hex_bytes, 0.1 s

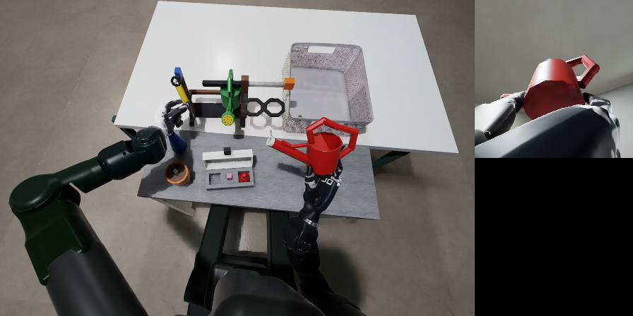R 198 463 171, -22 -81 55, 86 10 49, 69, tips -15 66 175, -16 150 183, -23 96 122, -42 99 120, -60 102 115. L -161 552 411, 76 11 65, -60 50 62, 17, tips -4 103 167, -6 142 178, 4 105 117, 24 109 118, 42 111 116. Camera 717, -1 93 36, 100 1 0

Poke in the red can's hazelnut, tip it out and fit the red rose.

800800800800800800C218008008008008008008008008008008008008008008007FC81D81B800800800FFF800800800800800800800800800800800800800800800
